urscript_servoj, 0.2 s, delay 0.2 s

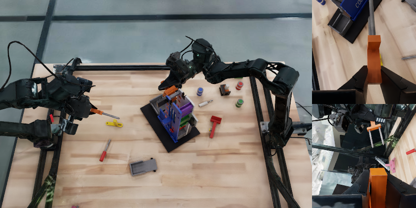R joints -37 113 62 48 -71 79, 139 -3 234, -56 83 -1, 14 8 -99, 12. L joints 14 49 52 -58 0 41, 57 241 221, 14 -57 -81, -87 32 -38, 13. Camera -310 11 1041, 43 1 -90, 0 -100 -1
servoj([-0.6374, 1.9716, 1.0902, 0.8369, -1.2343, 1.3749]) # right
rq_move(217) # right
servoj([0.2501, 0.8536, 0.9083, -1.0116, 0.0038, 0.7104]) # left
rq_move(215) # left

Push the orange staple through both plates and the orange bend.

servoj([-0.6354, 1.9465, 1.0403, 0.8887, -1.1902, 1.3941]) # right
rq_move(255) # right
rq_move(255) # left
